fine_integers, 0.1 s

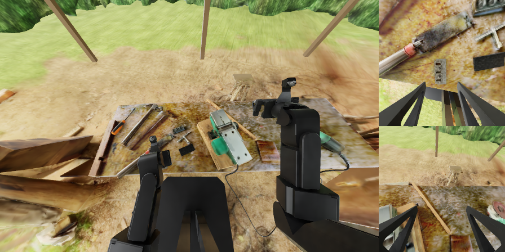R 534 -306 261, 85 -9 -53, -3 -99 11, 99. L 333 168 73, 25 6 -97, 25 -97 0, 62. Base. Camera 218 25 610, 50 0 -87, 0 -100 0
53414,-30569,26086,26491,412,14640,9898,33324,16769,7294,-30628,-3816,-4010,6215,0,0,0

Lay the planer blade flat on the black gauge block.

53426,-30566,26101,26472,402,14660,9898,33322,16616,4513,-30752,-4330,-3581,6232,-21,2,0
